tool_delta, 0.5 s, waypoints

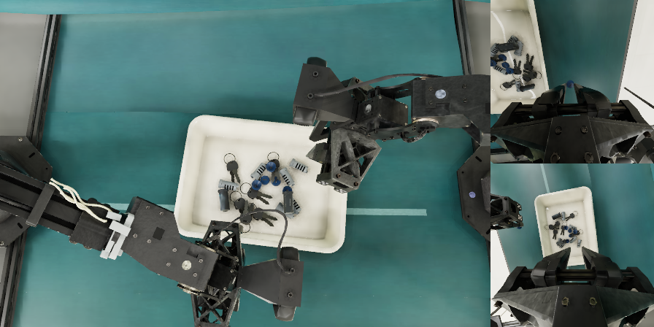R 95 632 220, -46 88 7, 25 5 97, 25. L -39 722 30, 12 99 -2, -13 0 -99, 18. Camera 797, -2 96 29, 100 2 0

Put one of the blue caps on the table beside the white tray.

R473520560488444520499 L498497526500501499493
